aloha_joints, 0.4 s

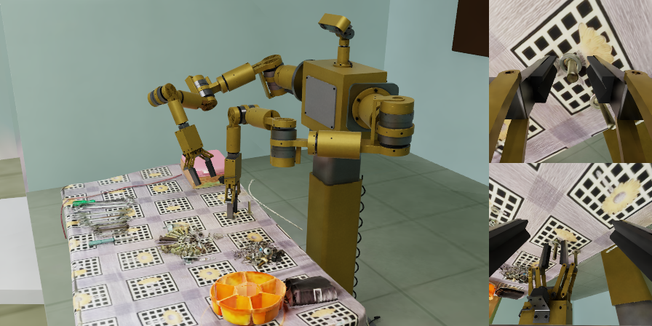R joints -23 71 54 -51 69 110 89, 432 -139 102, -28 34 -90, -77 -63 0, 89. L joints 2 108 11 -48 -94 81 -47, 373 -7 21, 2 -2 -100, -58 -82 1, 37. Camera 932 1680 867, -32 -88 -34, -94 34 0
[0.038, 1.891, 0.187, -0.846, -1.643, 1.417, -0.817, 0.40, -0.397, 1.244, 0.941, -0.888, 1.196, 1.920, 1.549, 0.98]

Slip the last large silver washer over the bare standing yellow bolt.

[-0.050, 1.890, 0.130, -0.856, -1.686, 1.492, -0.821, 0.42, -0.397, 1.244, 0.941, -0.888, 1.196, 1.920, 1.549, 1.00]
